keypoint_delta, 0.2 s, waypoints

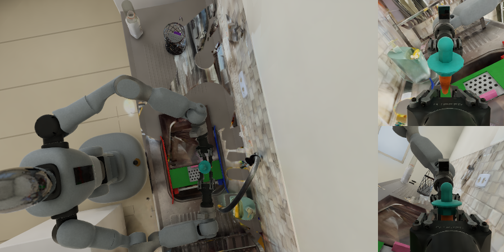R 101 1316 -90, -3 -1 100, 91 -41 2, 38. L 121 1358 -78, 25 43 -87, -89 45 -3, 21. Camera 1456, 1 100 9, 100 -1 0

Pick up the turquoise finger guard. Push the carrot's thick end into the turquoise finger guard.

R500500500535484501465516499 L496495500519490501482509500
